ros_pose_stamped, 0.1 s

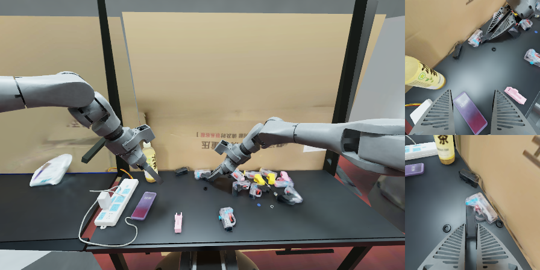R 389 -20 30, 22 53 -82, 93 -38 0, 22. L 270 223 143, 28 -29 -92, -72 -69 0, 92. Base. Camera -243 26 589, 89 0 -46, 1 -100 1
right_pose: {position: {x: 0.3892, y: -0.0200, z: 0.0296}, orientation: {x: -0.790, y: -0.533, z: -0.251, w: 0.167}}
right_gripper: {position: 0.0221}
left_pose: {position: {x: 0.2696, y: 0.2231, z: 0.1425}, orientation: {x: 0.900, y: -0.383, z: 0.189, w: 0.081}}
left_gripper: {position: 0.0921}
base: {forward: 0.0000, left: 0.0000, turn_left: 0.000}

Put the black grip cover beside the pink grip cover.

right_pose: {position: {x: 0.3893, y: -0.0216, z: 0.0281}, orientation: {x: -0.792, y: -0.531, z: -0.249, w: 0.170}}
right_gripper: {position: 0.0000}
left_pose: {position: {x: 0.2696, y: 0.2232, z: 0.1426}, orientation: {x: 0.900, y: -0.383, z: 0.189, w: 0.080}}
left_gripper: {position: 0.0918}
